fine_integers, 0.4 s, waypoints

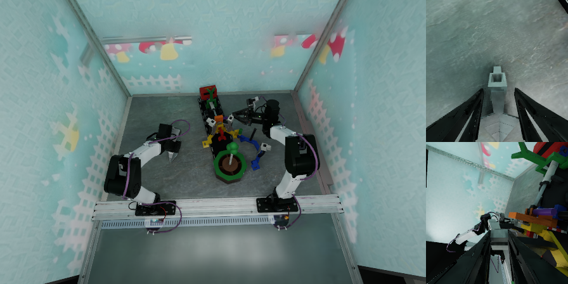R 409 -108 212, 25 96 -8, 28 -16 -95, 26. L 338 223 35, 45 -15 -88, -32 -95 0, 49. Camera -148 6 953, 48 0 -88, -2 -100 -1
40886,-10770,21158,-16718,-517,-4379,2573,33802,22270,3540,29398,-4819,7319,4863

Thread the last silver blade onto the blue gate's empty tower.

41043,-10790,20581,-16768,-324,-4161,0,34062,22336,3595,29373,-4689,7480,4818
